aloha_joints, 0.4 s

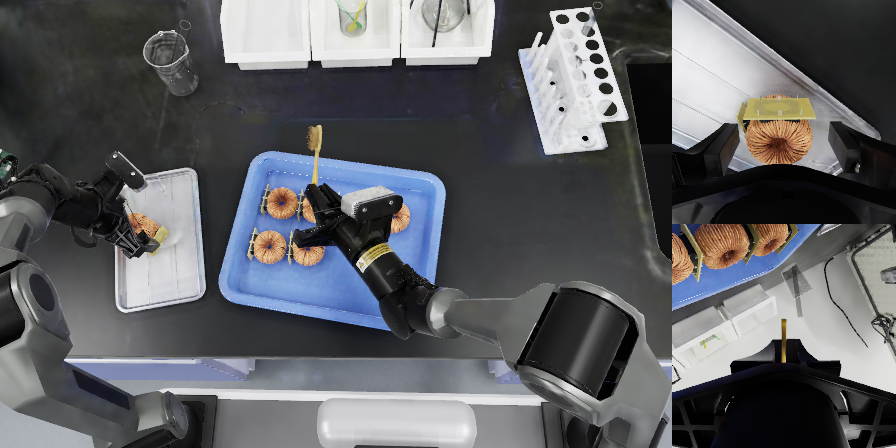R joints 60 113 -50 29 -53 17, 328 83 142, 80 57 -16, -43 75 51, 4. L joints 26 104 -58 -15 46 78, 314 405 45, 15 -13 -98, 67 74 1, 81. Camera 2 4 856, 36 7 -93, 2 -100 -7
[0.453, 1.808, -1.020, -0.261, 0.811, 1.363, 0.95, 1.039, 1.980, -0.868, 0.514, -0.926, 0.301, 0.04]

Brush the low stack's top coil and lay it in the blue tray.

[0.453, 1.805, -1.024, -0.262, 0.816, 1.370, 0.96, 1.039, 1.980, -0.868, 0.514, -0.926, 0.301, 0.00]
